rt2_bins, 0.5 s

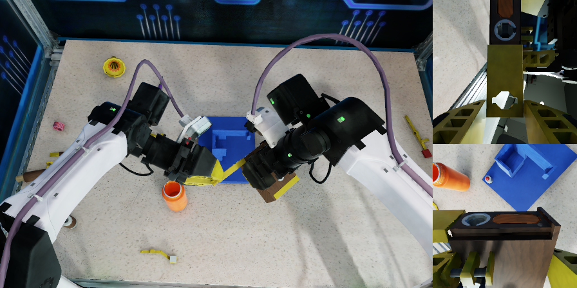R 289 -62 197, 11 32 -94, 68 -71 -17, 76. L 250 43 217, -29 -89 -34, -9 -33 94, 36. Camera 34 34 826, 43 1 -90, 4 -100 1

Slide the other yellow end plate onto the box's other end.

0 128 128 128 128 127 128 159 127 127 127 129 128 127 255
